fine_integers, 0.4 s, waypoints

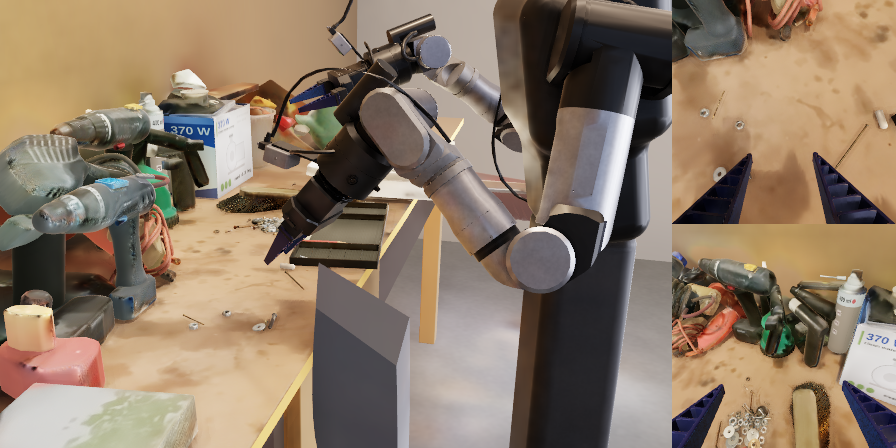R 438 -317 229, 92 26 -28, 28 -96 1, 103. L 423 144 83, 64 -20 -74, -35 -94 -5, 56. Camera 289 1148 459, 5 -95 -31, -100 -5 0
43805,-31739,22908,-23663,-3389,-17780,10340,42316,14421,8251,28119,-5362,10880,5573

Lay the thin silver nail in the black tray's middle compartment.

43805,-31739,22908,-23663,-3389,-17780,10340,41710,8428,6693,28477,-10943,5901,5527
